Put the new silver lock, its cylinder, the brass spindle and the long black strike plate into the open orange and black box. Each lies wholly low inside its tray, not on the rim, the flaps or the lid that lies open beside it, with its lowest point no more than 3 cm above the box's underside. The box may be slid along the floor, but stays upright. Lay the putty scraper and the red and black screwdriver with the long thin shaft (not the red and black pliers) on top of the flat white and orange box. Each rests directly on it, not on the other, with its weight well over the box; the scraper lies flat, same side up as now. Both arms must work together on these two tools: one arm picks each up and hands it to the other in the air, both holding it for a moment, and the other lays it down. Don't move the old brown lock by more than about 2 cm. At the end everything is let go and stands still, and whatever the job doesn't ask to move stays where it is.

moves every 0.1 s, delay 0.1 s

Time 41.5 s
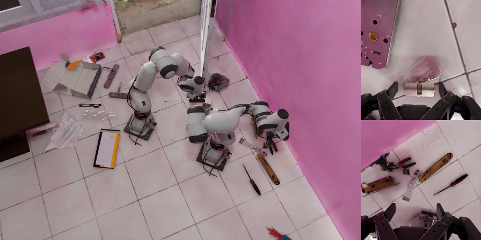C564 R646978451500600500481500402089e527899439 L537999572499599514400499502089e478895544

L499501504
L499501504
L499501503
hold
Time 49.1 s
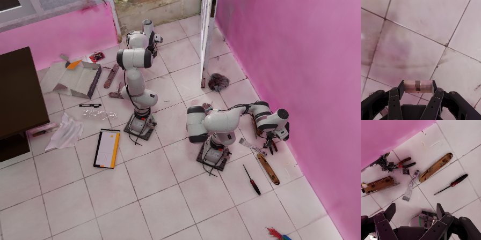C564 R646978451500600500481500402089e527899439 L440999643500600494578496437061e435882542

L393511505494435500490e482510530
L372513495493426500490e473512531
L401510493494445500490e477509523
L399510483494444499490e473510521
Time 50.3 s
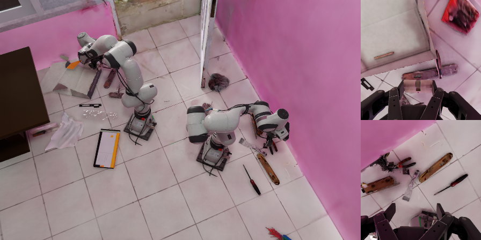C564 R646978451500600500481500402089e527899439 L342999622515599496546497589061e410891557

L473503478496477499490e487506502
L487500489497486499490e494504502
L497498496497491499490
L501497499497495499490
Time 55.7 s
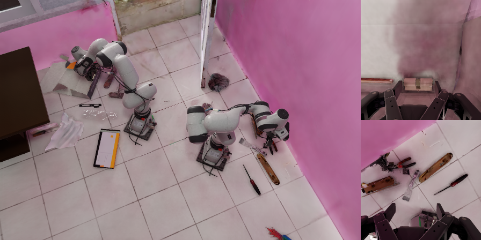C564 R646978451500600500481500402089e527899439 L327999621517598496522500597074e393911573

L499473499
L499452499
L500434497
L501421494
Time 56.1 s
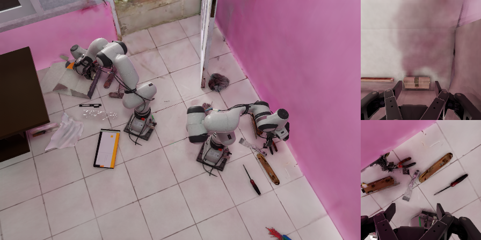C564 R646978451500600500481500402089e527899439 L325999623517599498522498597074e394909571

L502416491
L506423475496498501500
L509432461496496502500
L514457448496494503500
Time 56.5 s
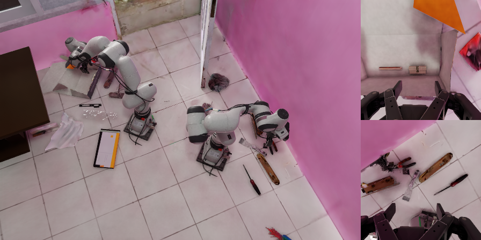C564 R646978451500600500481500402089e527899439 L324999623517599500523496597074e398901565

L520477440496493503500
L525492437496493503500
L524500439497493504500
L523502441498493505500
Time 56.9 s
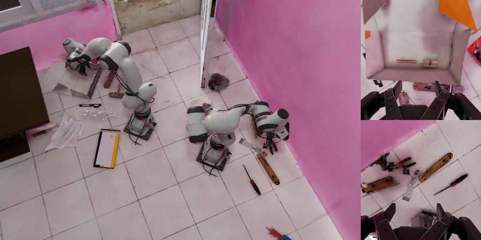C564 R646978451500600500481500402089e527899439 L324999609515599500518498598074e405892555

L523502442498492506500
L522501442498492506500
L522500443499492506500
L522499443499493506500
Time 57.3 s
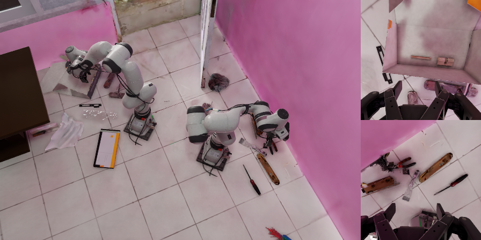C564 R646978451500600500481500402089e527899439 L327999593511599499512499599074e409887546

L522500444499493506500
L522501445499493505500
L522502447500493505500
L522507449500493505500
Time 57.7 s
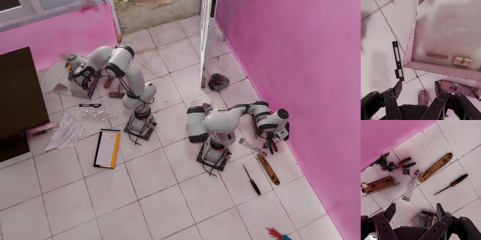C564 R646978451500600500481500402089e527899439 L329999578507600500506500600074e414884538

L521511451500493505500
L520513455500494505500
L518511467500495504500
L515514478499496504500
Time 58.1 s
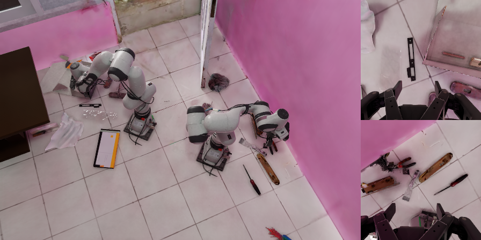C564 R646978451500600500481500402089e527899439 L332999564503600500500500600074e417882531

L512516487499498503500
L510518492
L508518493
L506517493
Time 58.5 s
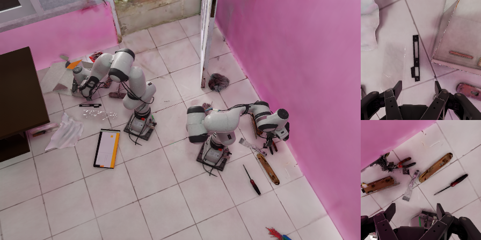C564 R646978451500600500481500402089e527899439 L334999560501600501499499600074e417882530

L505516494
L504515495500498501500
L504514495
L505514495
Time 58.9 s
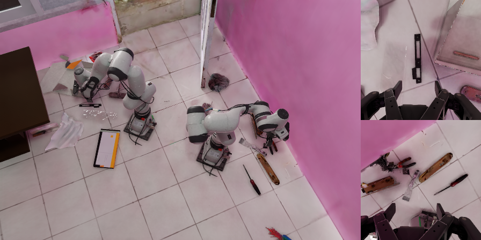C564 R646978451500600500481500402089e527899439 L334999559501600500498500600074e415883532

L505512495
L505509496
L505506497
L504504498
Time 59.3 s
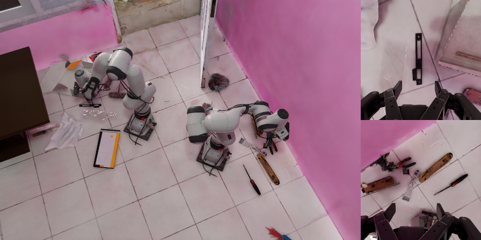C564 R646978451500600500481500402089e527899439 L335999558500600500497500600074e413883534

L504503498
L504502499
L504502499
L503500501
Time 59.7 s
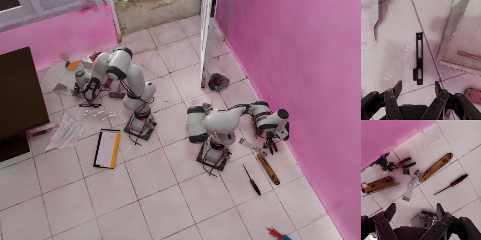C564 R646978451500600500481500402089e527899439 L335999557500600500497500600074e413883534

L502499502
L501499502
L500498502
L500498501
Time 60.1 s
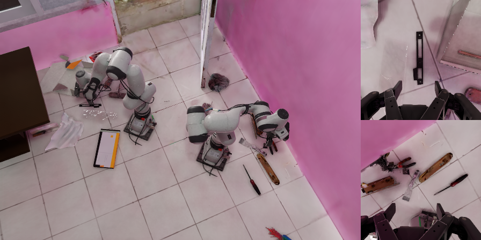C564 R646978451500600500481500402089e527899439 L336999557500600500497500600074e413883534

hold
hold
hold
hold
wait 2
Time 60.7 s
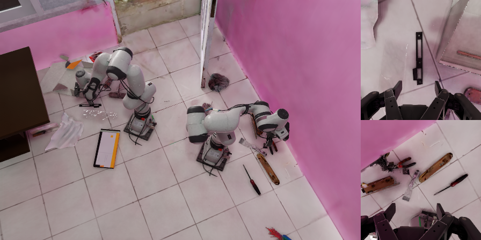C564 R646978451500600500481500402089e527899439 L335999557500600500497500600074e413883534

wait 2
L501514498500500500475
L501528496500499500475
L500539495499500500477
L498544494498500500487
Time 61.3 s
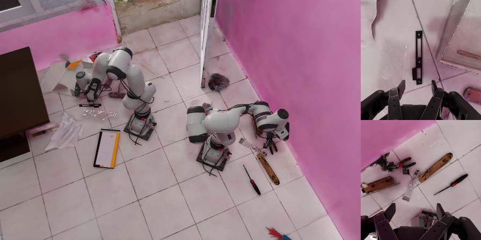C564 R646978451500600500481500402089e527899439 L336999557500600502496498600057e412884535

L496539495497501500500
L495534496497501500500
L493528498
L491520500
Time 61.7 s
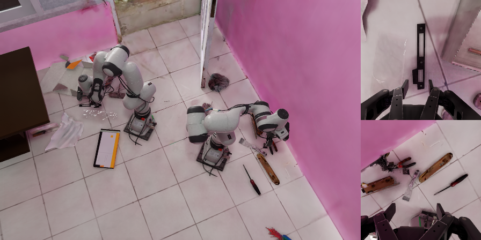C564 R646978451500600500481500402089e527899439 L338999556500600501495499600048e406887542

L491517500
L491515500
L492515500
L493515501
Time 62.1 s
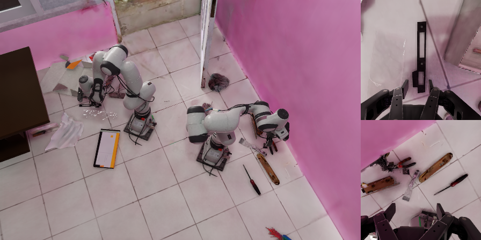C564 R646978451500600500481500402089e527899439 L338999555500600500496500600048e404889545

L494514501
L494513501
L493512501
L493512501
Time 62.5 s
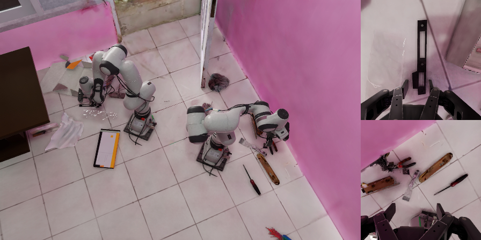C564 R646978451500600500481500402089e527899439 L338999555500600500496500600048e402890546

L493512502
L493512502
L494512502
L494512502
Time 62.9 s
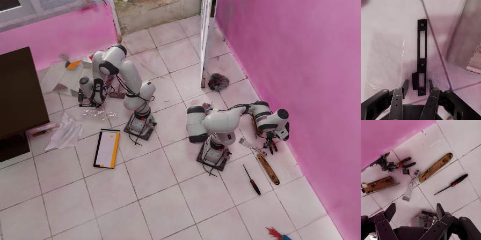C564 R646978451500600500481500402089e527899439 L338999555500600500496500600048e401891546

L494512502
L494512502
L493510502
L493509502
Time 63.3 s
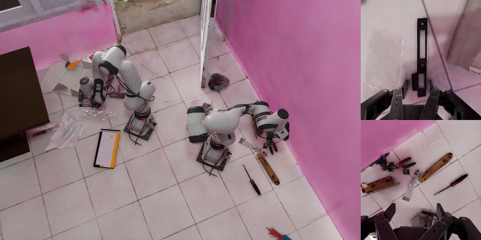C564 R646978451500600500481500402089e527899439 L338999555500600500496500600048e400891547

L493508502
L494508502
L495508501
L496506500
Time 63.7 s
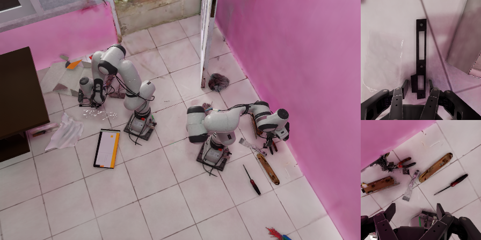C564 R646978451500600500481500402089e527899439 L337999555500600500496500600048e399892547

L498504500
L499502500
L500502499
L501502499
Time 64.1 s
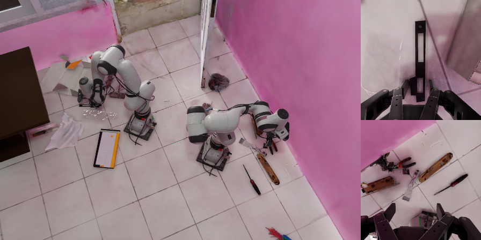C564 R646978451500600500481500402089e527899439 L336999556500600500496500600049e398893548

L501502499
L501502499500500500460
L501501499500500500460
L502499499500500499460
L500500500500500500500
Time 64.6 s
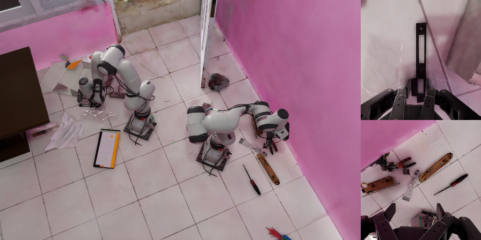C564 R646978451500600500481500402089e527899439 L335999555499600500496500600036e398893548

L500500500500500500504
hold
hold
hold
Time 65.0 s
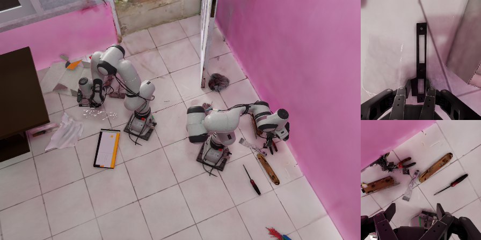C564 R646978451500600500481500402089e527899439 L335999555499600500496499600038e398893548

hold
L501500500500500500462
L501499500500500500462
L502500500500500500465
